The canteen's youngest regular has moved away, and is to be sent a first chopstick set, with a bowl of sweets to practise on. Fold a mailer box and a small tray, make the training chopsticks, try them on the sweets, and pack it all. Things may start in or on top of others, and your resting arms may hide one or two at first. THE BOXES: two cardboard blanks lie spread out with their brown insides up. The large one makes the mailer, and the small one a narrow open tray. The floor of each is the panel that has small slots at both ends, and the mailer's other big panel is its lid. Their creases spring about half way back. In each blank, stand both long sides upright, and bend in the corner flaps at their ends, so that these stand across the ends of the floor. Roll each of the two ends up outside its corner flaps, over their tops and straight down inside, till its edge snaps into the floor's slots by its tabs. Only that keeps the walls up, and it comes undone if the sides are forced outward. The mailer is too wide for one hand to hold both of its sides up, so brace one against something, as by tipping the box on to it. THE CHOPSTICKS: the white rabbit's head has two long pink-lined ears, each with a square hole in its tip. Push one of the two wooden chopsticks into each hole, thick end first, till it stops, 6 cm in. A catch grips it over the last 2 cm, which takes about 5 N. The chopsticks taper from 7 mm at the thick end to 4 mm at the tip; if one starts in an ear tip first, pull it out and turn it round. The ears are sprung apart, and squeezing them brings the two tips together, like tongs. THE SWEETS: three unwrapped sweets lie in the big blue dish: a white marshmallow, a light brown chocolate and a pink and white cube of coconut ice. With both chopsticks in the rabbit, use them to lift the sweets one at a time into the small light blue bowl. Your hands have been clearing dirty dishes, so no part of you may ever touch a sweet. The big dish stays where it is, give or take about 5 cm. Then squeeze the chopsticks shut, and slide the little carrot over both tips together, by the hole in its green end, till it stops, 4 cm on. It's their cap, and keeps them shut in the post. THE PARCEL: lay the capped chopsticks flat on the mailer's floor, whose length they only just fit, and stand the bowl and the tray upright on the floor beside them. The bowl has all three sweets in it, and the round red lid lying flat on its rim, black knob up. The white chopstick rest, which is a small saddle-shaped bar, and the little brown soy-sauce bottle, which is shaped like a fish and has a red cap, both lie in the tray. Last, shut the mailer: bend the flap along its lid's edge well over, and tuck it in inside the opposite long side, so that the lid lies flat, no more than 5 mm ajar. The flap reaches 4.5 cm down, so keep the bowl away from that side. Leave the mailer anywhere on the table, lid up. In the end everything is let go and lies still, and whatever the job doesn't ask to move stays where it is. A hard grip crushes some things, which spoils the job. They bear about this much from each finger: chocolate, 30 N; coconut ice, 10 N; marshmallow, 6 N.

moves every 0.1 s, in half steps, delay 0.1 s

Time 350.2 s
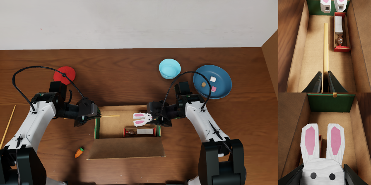C565 R509695307419558495495502600044 L459690309579561503505499400007

R492484514506498508490
R489478520509498511490
R490478518509498511490
R492484514507498510490
R493490513506498508490
R493490513506498506490
R497496508504500504490
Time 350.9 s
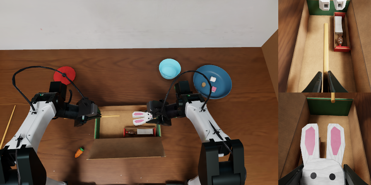C565 R508693308418557495494500600044 L459690309579561503505499400007

R499500504501500501490
R500504503
hold
hold
hold
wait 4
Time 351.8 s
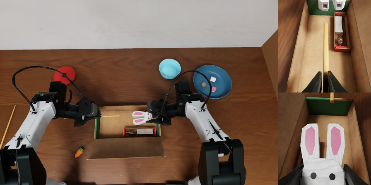C565 R508694309418556496494499600044 L459690309579561503505499400007

hold
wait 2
L516502501
L528504503
L535504498
L530504493
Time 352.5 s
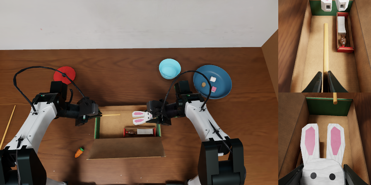C565 R508694309417556495494499600044 L460690310579561505505502400007

L525504494
L523504497
L525502497
L524502496499502501494
L524502496
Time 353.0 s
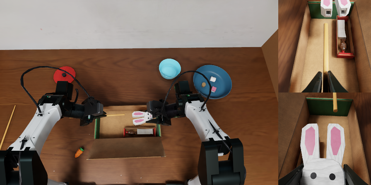C565 R508694308417556495494500600044 L465691310579561505506501400007

L524504496
L518506496
L513506496
L507504496
L507504496
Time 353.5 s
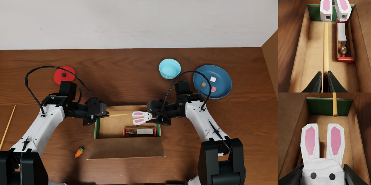C565 R508694308417556495494500600044 L467691310579561505506501400007

L507504496
L507504496
L506504497
L506504497
L503504497
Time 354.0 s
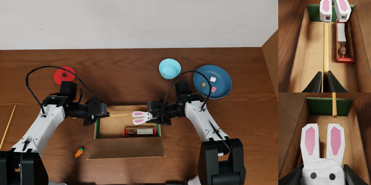C565 R508694308417556495494500600044 L468691310579561505506500400007

L503504497
L501504499
L501504499
L501504499
L501504499
L501504499
L501504499
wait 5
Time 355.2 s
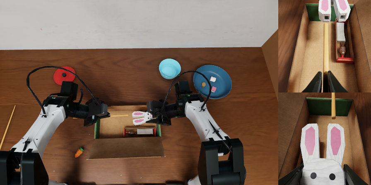C565 R508694308417556495494500600044 L468691310579561504505500400007

hold
hold
L504504499499500496494
L508510497497500492494
L508510497497500492494
L513504496496500490494
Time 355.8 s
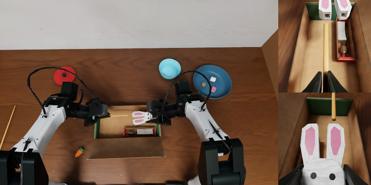C565 R508694308417556495494500600044 L468693310579561505505501400007

L517500497496500490494
L520500497494500492494
L521498496494498492494
L517498497494498494494
L510496496494498494494
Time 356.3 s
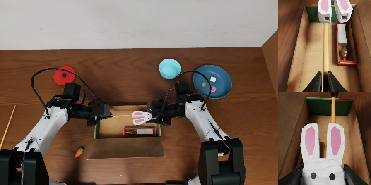C565 R508694308417556495494500600044 L471694310580560505505502400007

L504494499497500494494
L503494500
L503494500
L503494500
L503494500
L504494499
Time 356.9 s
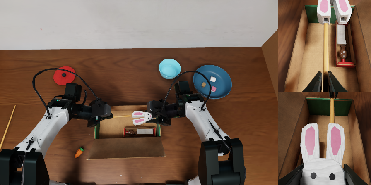C565 R508694308417556495494500600044 L471693309580559504505500400007

L503496500
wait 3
L504500501
L507500501
L510500501
L511500503500498500494
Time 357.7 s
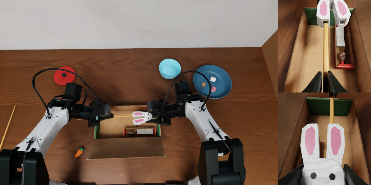C565 R508694308417556495494500600044 L472693309581558504505500400007

L510502501
L504502499
hold
hold
hold
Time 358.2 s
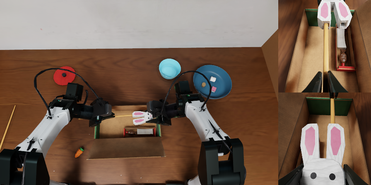C565 R508694309417556496494499600044 L473693310581558504506500400007

hold
hold
hold
hold
hold
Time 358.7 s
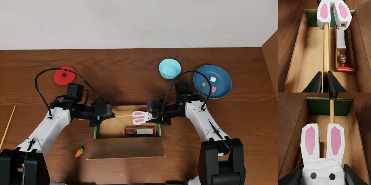C565 R508694309417556495494499600044 L474693309582558504506499400007

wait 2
L503500503
L507500501
L510500501
L513500501
L513500501
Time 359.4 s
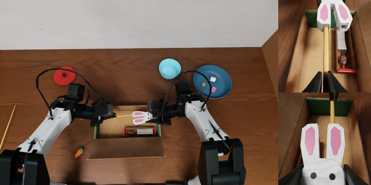C565 R508694309417556495494499600044 L475693310582558505505500400007

L513498501
L507500501
hold
hold
hold
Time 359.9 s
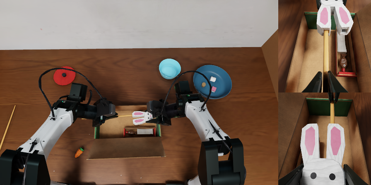C565 R508694309417556495494499600044 L477693310581558504506500400007

hold
R497498497 L508496500500502500494
R494496497499498501490 L518492499
R491492494 L528490497500504497494
R487490496500498506490 L533486496499504496494
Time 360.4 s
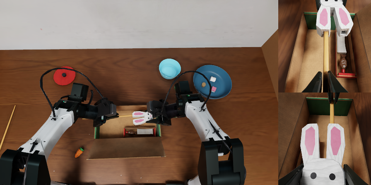C565 R508694309417556495494500600044 L478693310581559504505500400007

R484486496500496508490 L533482493499506493494
R482484493499496510490 L534480491499506490494
R477480492500494511490 L537478491500508489494
R476478490499494513490 L540476489499510487494
R473476490499494516490 L542472486499510484494
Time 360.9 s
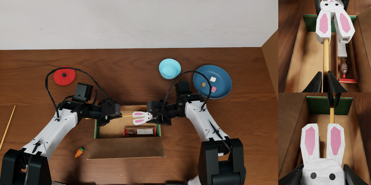C565 R508694308418557495494500600044 L481693310580559504506499400007

R469474489500492517490 L545470486500512483494
R469472489500492517490 L547470484500512483494
R467472487499492518490 L547470484499514482494
R467472487499492518490 L547468481499514482494
R466470486499492518490 L549468481499514482494
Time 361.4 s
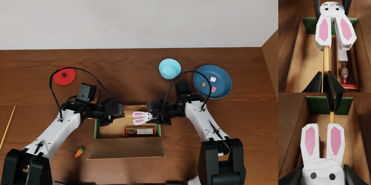C565 R508694308418557495494500600044 L484693310580560504505500400007

R465470487499492518490 L551468480497514480494
R465468487500492520490 L551468480497514480494
R466470486499492518490 L545468480497514480494
R465468485497492520490 L545468480497516480494
R463468486499492521490 L547466479497516480494
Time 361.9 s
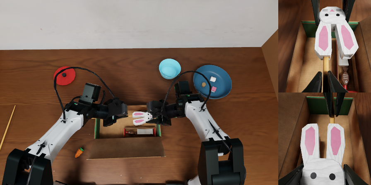C565 R508694308418557495494500600044 L487693310580560505506500400007

R465468487499492521490 L544466479497516480494
R465468487499492521490 L547466479499518479494
R463466486499492521490 L549466479499518479494
R463466486499492521490 L549466479499518479494
R463466486499492521490 L549466479497518477494
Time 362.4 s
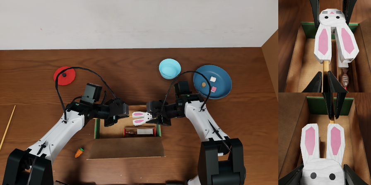C565 R508694308418557495494500600044 L488693310580560505506500400007

R463466486499492521490 L548466477496518479494
R462466485499490521490 L548466477496518479494
R462466485499490521490 L548466477496518479494
R462466485499492521490 L548466477496518479494
R462466485499492521490 L548466477496518479494
R462466485499490521490 L548466477497518477494
R462466485499490521490 L548466477497518477494
R463464486499492521490 L547468476496518479494
R462462487500490523490 L545470474496518479494
R462460487499490524490 L545472474496520479494
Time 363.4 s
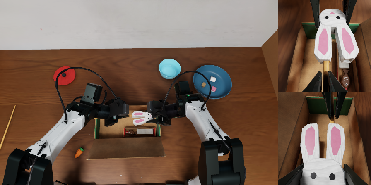C565 R508694308418557495494499600044 L489693310580560505506501400007

R462458487501490524490 L545474472494520480494
R462458490501492524490 L544474473494520480494
R462458490501492524490 L544474473494520480494
R462458487500490525490 L545474474494520480494
R462458487500490525490 L545474474496520479494
R462458487501490524490 L545472474496520479494
R460458489501492524490 L544474473494520480494
R462458487501492524490 L544474473494520480494
R462458487500490525490 L545474474494520480494
R460456486500490525490 L547470473496520479494
R458456486500490525490 L549468473496520479494
R456454485499490527490 L549468473497522477494
R455454483499490527490 L551466472497522477494
R456454485500490528490 L551466472497522477494
R458454483499490527490 L551466472497522477494
R456454482499490527490 L551466472497522477494
R455454483499490527490 L551466472497522477494
R456454485499490527490 L551466472497522477494
R455454483499490527490 L551466472497522477494
R455454483499490527490 L551466472497522477494
R456454485499490527490 L551466472497522477494
R467466487499492521490 L538474479497516483494
R477478492500494514490 L525484486499512487494
R487488496500498508490 L514492491500506494494
R499500499500500500490 L501500499500500500494
L501500499500500500515
R496498499 L504500499500502500515
R496498499 L503500497500502500511
R496498499
R496498499
R496498499
R496498499
R496498499
R496498499 L493478499
L484456499
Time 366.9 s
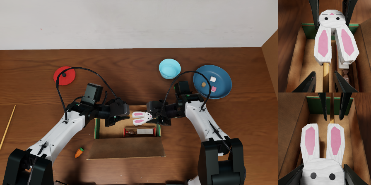C565 R508694308418557495494499600044 L489693309580560504506500400020

L482434507
R503498503 L480418517511502494500
R507500504 L452438548510488501505
R506500503 L421466577507474510505
R506500503500510500490 L394496595501464518500
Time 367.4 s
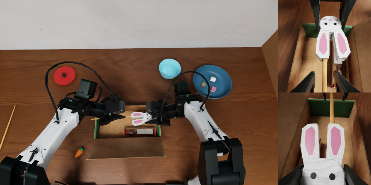C565 R507694308417556494493500600044 L483685310578563505510496401024

R506500506500516500490 L379518599497460525500
R507496501496522501490 L366538595492458528508
R508484503496526501490 L357544590490456530508
R507480501497520500490 L352542578490456530500
R508482500496514499490 L347538568489458528500
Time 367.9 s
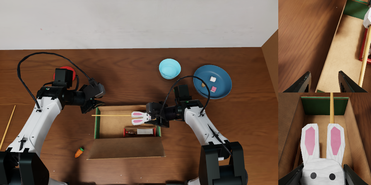C565 R507696308416555502501499600044 L459687327565573523538496407032

R508486503499510499490 L342540554485458527500
R507486504501506499490 L338540547485458527500
R507484504503506500490 L336540534482458527507
R507484504504504499490 L335540525480458526507
R507484504504504499490 L333540512480458526500
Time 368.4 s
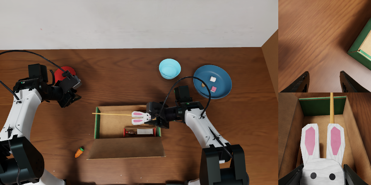C565 R507696308416555503505502600044 L428692335545584531563495422037

R507484504504504499490 L332542502479458524500
R507484504504504499490 L332540488477458523500
R507484504504504499490 L332540479476458521500
R507484504506504500490 L333538467475460520500
R507484504506504500490 L337538460475460520500
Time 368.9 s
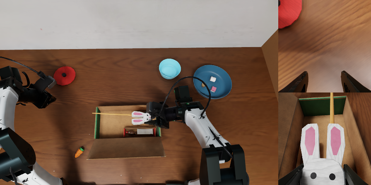C565 R507696308416555503505503600044 L397698333525592530582496443039

R506486503 L340538448473460518500
R506490503 L343538437472460517500
R506490503 L348538426470462516500
R506490503 L351538417470462516500
R506490503 L358536407472464514500
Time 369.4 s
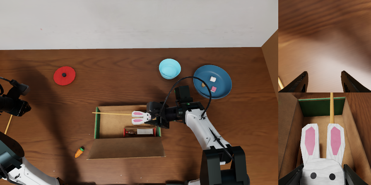C565 R507695308416555504506502600044 L367702321511597520594497467039

R504492504 L363536400470464513500
R503494503 L370534390469464511500
R503494503 L374536386469464509500
R504494501 L413528420476476507500
R504494501 L448522456484488504500
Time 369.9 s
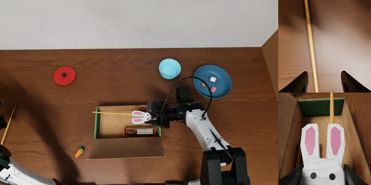C565 R507695308416555504506501600044 L343707301502600506600498490039

R504494501 L477516483489496503500
R504494501 L486514494493498501500
R504494501 L487516493493498501500
R504494501 L489516494493498501500
R504494501 L489518494492498500500
R501496501 L490516493493498499500
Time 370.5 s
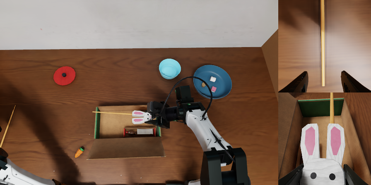C565 R508695308416555505506501600044 L340707297500600503600500494039

L490518496494498500500
L490518496494498500500
L491518494493498499500
L491518494493498499500
L490518496494498500500
L490516496494498500500
L491518494493498499500
L491518494493498499500
L490516496494498500500
L490518496494498500500
L490518496494498500500
L491518494493498499500
L491518494493498499500
L490516496494498500500
L490516496494498500500
L490518496494498500500
L491518494493498499500
L491542494493498499500
L490560496494498500500
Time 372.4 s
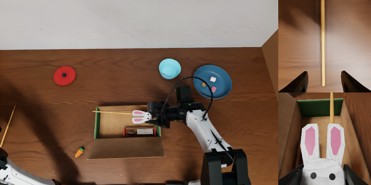C565 R508694308417555505507500600044 L339707297500600503600500494039

L494568492492498497500
L504572484489498494500
L501570487490498496500
L501562487490498496500
L503558486489498494500
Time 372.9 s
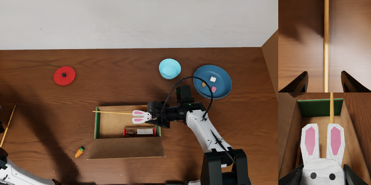C565 R508694308417555505507500600044 L338713298498600504600502494039

L503554486490498496500
L501554487490498496500
L503552486490498496500
L501552487490498496500
L503554486490498496500
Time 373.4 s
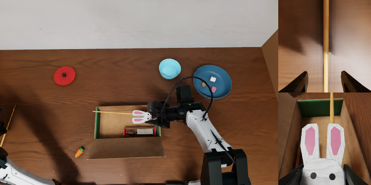C565 R508694308417555505507500600044 L338718298499600504600502493039

L503550486490498496500
L503544486489498494500
L501536487490498496500
L501534487490498496500
L500530489492498497500
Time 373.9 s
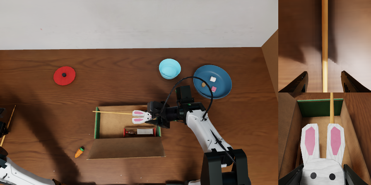C565 R508694308417555505507500600044 L339720298499600503600501493039

L500530489492498497500
L500530489492498497500
L500530489492498497500
L500530489492498497500
L501526490492498497500
L499518493
L499508496
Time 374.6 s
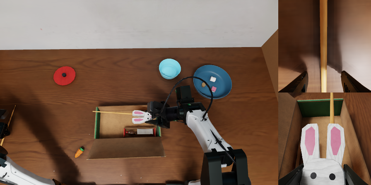C565 R508694308417555505507500600044 L339723297501600500600499494039

hold
hold
hold
L499500499500500500461
L500500500500500500461
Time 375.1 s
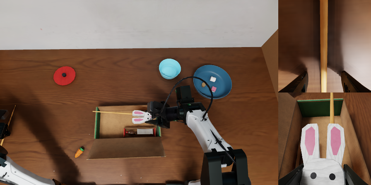C565 R508694308417555505507500600044 L339724296501600499600499494027

L500500500500500500486
L500500500500500500494
L500500500500500500494
L500500500500500500494
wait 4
L500486500
L500474500
L499452501
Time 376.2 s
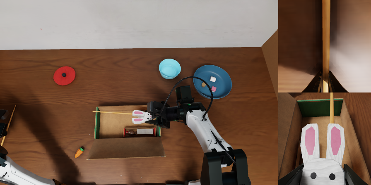C565 R508694308417555505507500600044 L339724296501600499600499494006

L493430504
L497420514506488506494
L504418518507474510494
L527432527507450510494
L541438532509430511494
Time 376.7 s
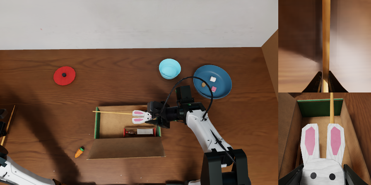C565 R508694308417555505507500600044 L342719296505600496600495502006

L558452530506414508494
L562466525506406506494
L562472525506402506494
L562470525506400506494
L561468527506398506494
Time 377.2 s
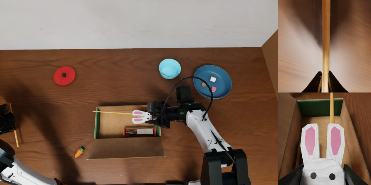C565 R508694308417555505507500600044 L355717301504600496587499549006

L561468527507398507494
L562472525507396507494
L562472525507396504494
L562472525507396504494
L561472527507396504494
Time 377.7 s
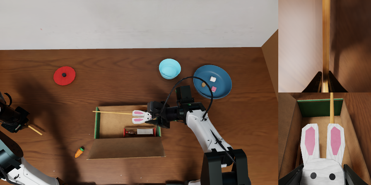C565 R508694308417555505507500600044 L369717306503600496545502589006

L564474527507396504494
L565474528507396504494
L564474527508396503494
L564474527508396503494
L564476527508396503494
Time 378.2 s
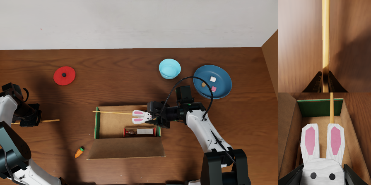C565 R508694308417555505507500600044 L382717310502600496487505599006

L565476525508396503494
L551494520507416501494
L534508514507434501494
L516518507506458500494
L508524500504476499494
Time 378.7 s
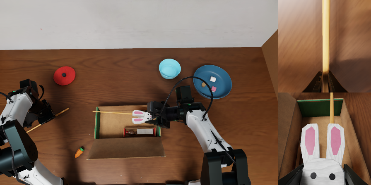C565 R508694308417555505507500600044 L393720315501600498442502581006

L503524497503488497494
L504526493500494497494
L506518494
L506510494
L504504496
